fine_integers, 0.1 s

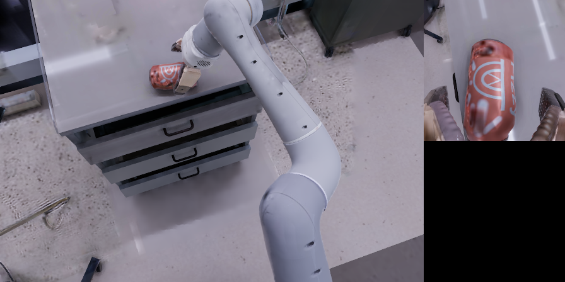R 739 -101 53, 25 46 -85, 95 -27 13, 104. Camera 244 3 829, 34 -14 -93, -38 -93 0
73873,-10056,5339,-22288,-17474,-7300,10367

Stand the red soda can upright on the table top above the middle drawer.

74362,-9414,3497,-22423,-17296,-6915,9816
